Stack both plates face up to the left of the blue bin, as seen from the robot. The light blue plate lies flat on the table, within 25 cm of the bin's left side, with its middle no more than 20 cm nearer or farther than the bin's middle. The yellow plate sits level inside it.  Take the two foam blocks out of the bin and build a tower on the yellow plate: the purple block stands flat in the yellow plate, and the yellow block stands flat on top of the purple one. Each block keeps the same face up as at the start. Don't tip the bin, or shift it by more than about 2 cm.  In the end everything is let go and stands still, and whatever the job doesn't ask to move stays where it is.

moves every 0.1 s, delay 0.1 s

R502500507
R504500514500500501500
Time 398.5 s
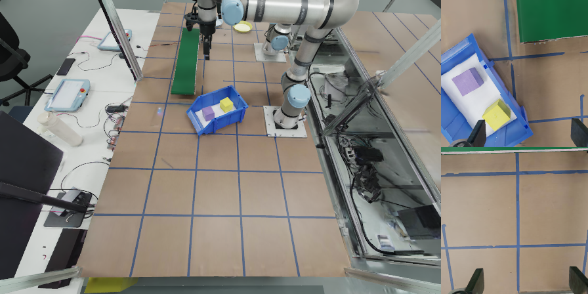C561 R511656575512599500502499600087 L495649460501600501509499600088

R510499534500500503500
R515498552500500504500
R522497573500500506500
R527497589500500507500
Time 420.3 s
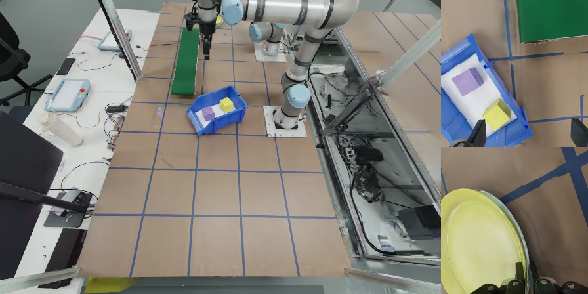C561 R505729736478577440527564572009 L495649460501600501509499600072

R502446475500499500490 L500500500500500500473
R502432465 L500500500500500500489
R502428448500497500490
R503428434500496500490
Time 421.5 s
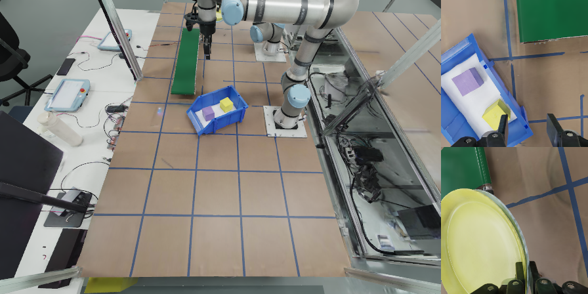C561 R508698684484577438519564574009 L495649460501600501509499600045

R507490388500494500490 L502503505502500500500
R507490387500494500490 L505505511505499500500
R507490387500494500490 L511512523511499499500
R507490387500494500490 L516517534516498499500
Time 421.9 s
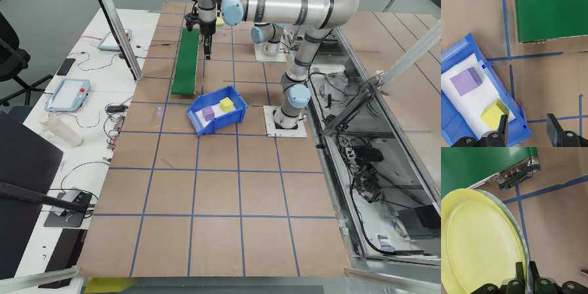C561 R510695657487577437516564575009 L496650462501600503508497600045

R507490388500494500490 L520522543520498499500
R507490388500494500490 L522524549522497499500
R508490388500494500490 L523526552524497499500
R508490388500494500490 L524526554524497499500
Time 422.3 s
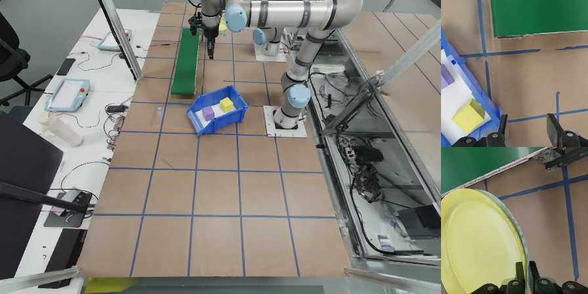C561 R511692630490577437512564576009 L501655472502598520506480598045

R508490388500494500490 L524526554525497499500
R508490388500494500490 L525526554525497499500
R508490388499494500490 L525526554525497500500
R508490388499494500490 L525526554525497500500
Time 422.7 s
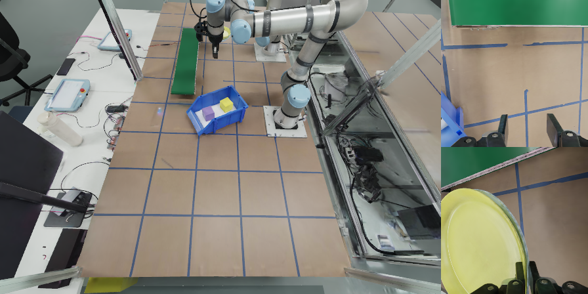C561 R512690603493577437508564577009 L507662485502592540504460592045

R508490389499494500490 L524526553524497500500
R508489390500494500490 L523525551523497500500
R507490397500495500490 L519520542519498500500
R507491404500495500490 L516516534516498500500
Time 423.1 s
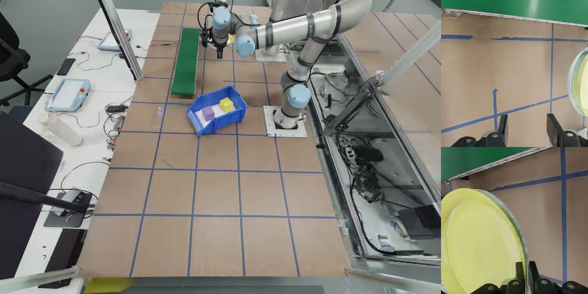C561 R514687577496577436504564577009 L512668498501582557502443582045

R506492419500496500490 L511510522510499500500
R506493431500496500490 L507506513506499500500
R504495448 L504503507503500500500
R503496461 L502501503
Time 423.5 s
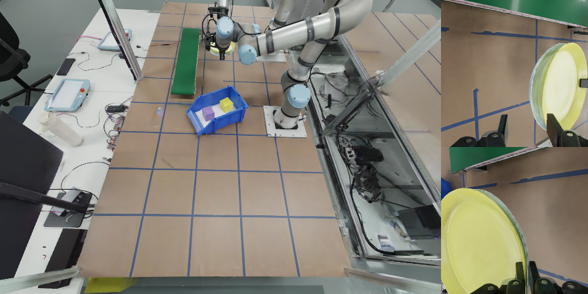C561 R515685558498577436502564577009 L515671503501577563501436577045

R502498475 L501500502
R501499485
R501500492
R501500495
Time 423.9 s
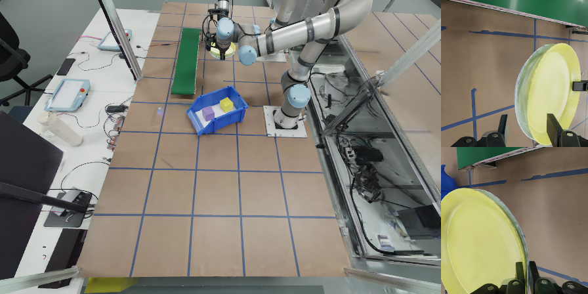C561 R515685552499577436501564577009 L515671503501577564501436577045

R500501497
hold
hold
hold
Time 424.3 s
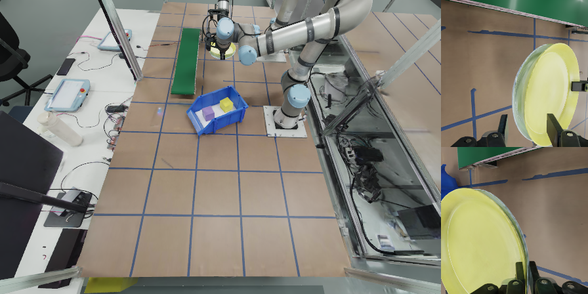C561 R515685552499577436501564577009 L515671503501577564501436577045

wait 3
L500505502
L500509504
L500522511
L500533517
L500539523
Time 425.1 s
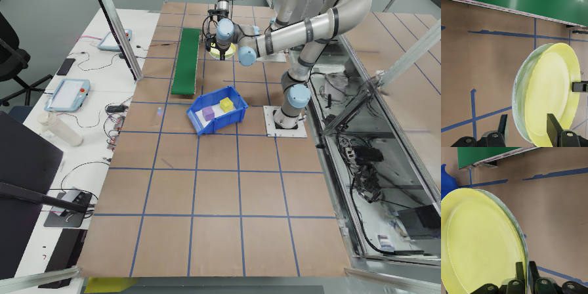C561 R515685552499577436501564577009 L515674505501577564501436577045

L500542526
L500537524
L501531521
L501524517
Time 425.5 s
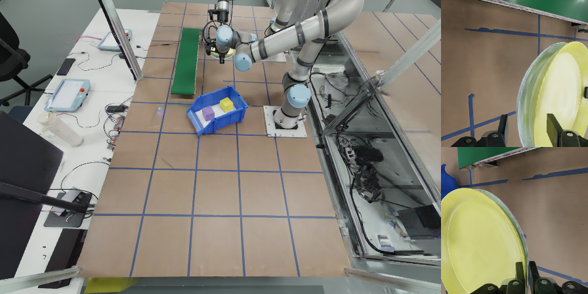C561 R515685552499577436501564577009 L515683511501577564501436577045

L501518514
L501512509
L500508506
L500505503
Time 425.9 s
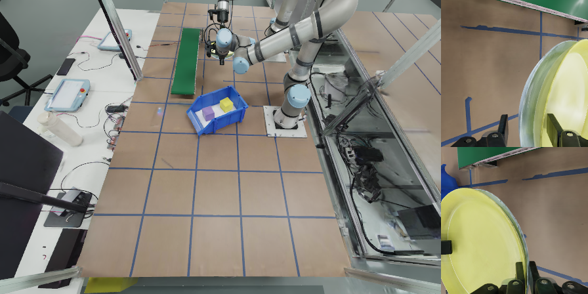C561 R515685552499577436501564577009 L515687514501577564501436577045

L500503502
hold
hold
L500500500500500500460
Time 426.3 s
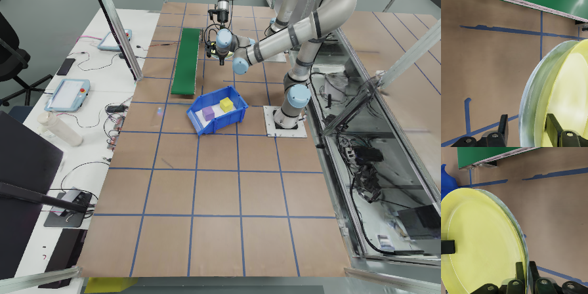C561 R515685552499577436501564577009 L515687514501577564501436577045

L500500500500500500460
L500500500500500500460
hold
L500499500501500500472
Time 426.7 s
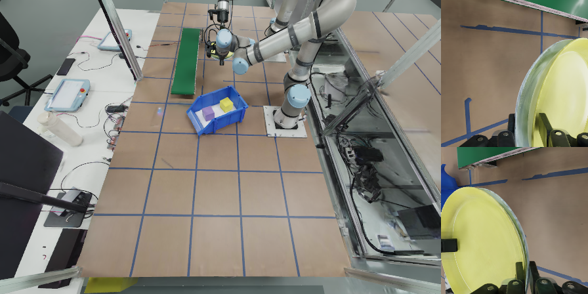C561 R515685552499577437501563577011 L515688514501577563501437577016

R500499498499500500489 L501498502501500500484
R500499498499500500489 L501498499501500500484
R501499499499500500489 L501498499501500500485
L501498499
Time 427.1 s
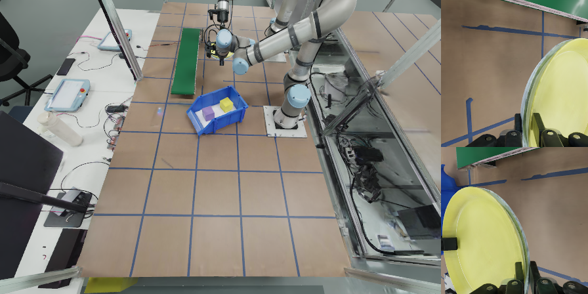C561 R515685552499577436501564577011 L515688513501577564501436577016

hold
hold
hold
hold
R500499499500500500539
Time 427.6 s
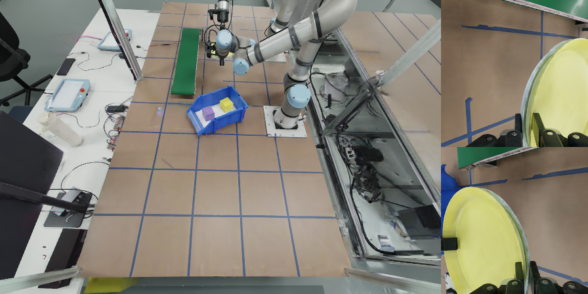C561 R516685552499577436501564577011 L515687513501577564501436577015

R500499499500500500539
R500500499500500500539
R500500499500500500539
R500500500500500500530 L500500500500500500487
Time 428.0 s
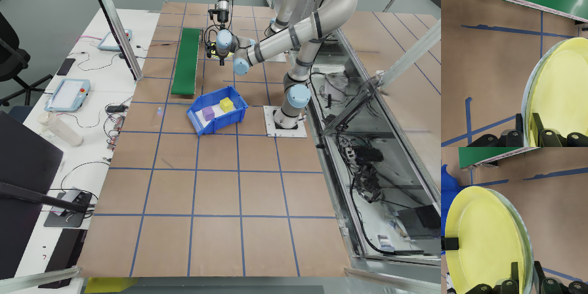C561 R516685552499576435501565576034 L515687513501577564501436577013

R499501501500500500516 L500500500500500500488
L500500500500500500488
L500500500500500500488
hold
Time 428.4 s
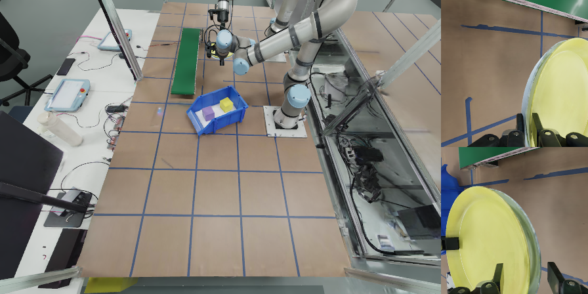C561 R515685552499576435501565576050 L515687513501577564501436577012

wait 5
R500493504
R501487508 L500499500
R501471520 L500499495
R501456530 L499499489
R501448536 L499499473
R501444539 L498499458
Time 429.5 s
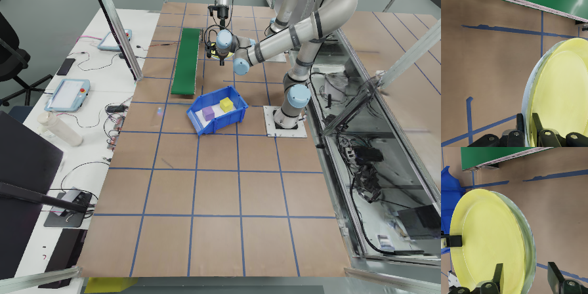C561 R515678557499576435501565576050 L515687511501577564501436577012

R502452533 L498498436
R502461527 L498497419
R502474518 L498496406
R501484510 L498495397
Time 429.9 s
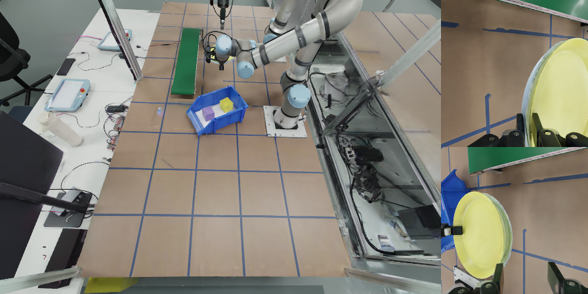C561 R515667565499576435501565576050 L514687496501577564501436577012

R501491505 L498495393
R501495502 L498495390
R501498501 L497495389
L497494389
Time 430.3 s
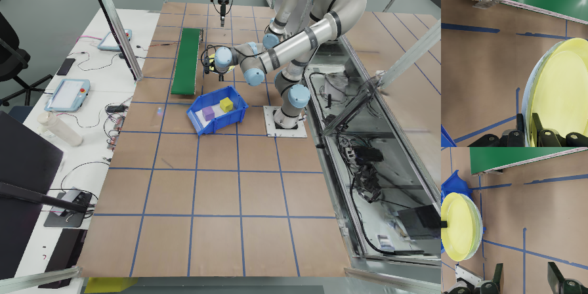C561 R516665566499576435501565576050 L513686470501577564501436577012

L498494388
L498494388
L498495388
L498495388
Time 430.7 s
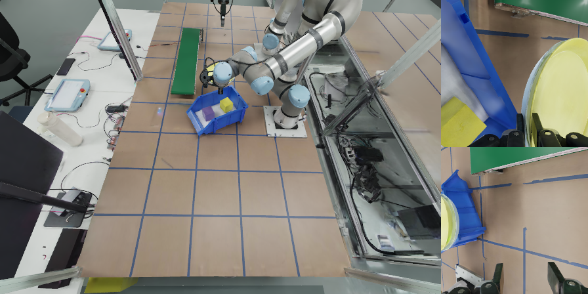C561 R516665566499576435501565576050 L512685443501577564501436577012

L498495388
L498495387
L498495387
L498496387
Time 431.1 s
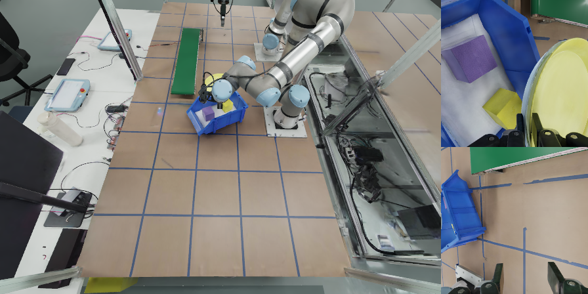C561 R516665566499576435501565576050 L511683416501577564501436577012

L498496387
L497496387
L497496387
L497496387
